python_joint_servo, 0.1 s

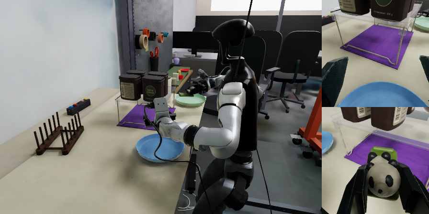R joints 27 -38 -43 -35 45 29 47, 218 -213 146, 80 55 -25, 56 -83 0, 30. L joints -3 66 -6 -20 -56 2 -35, 277 106 139, 51 -84 -18, -86 -52 2, 85. Camera -10 859 506, 31 -87 -38, -94 -34 0
right.servo_j([0.469, -0.670, -0.753, -0.609, 0.781, 0.515, 0.823])
right.gripper.move(0.030)
left.servo_j([-0.060, 1.154, -0.112, -0.356, -0.983, 0.039, -0.609])
left.gripper.move(0.085)

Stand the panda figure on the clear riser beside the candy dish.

right.servo_j([0.342, -0.824, -0.871, -0.462, 0.923, 0.625, 0.822])
right.gripper.move(0.023)
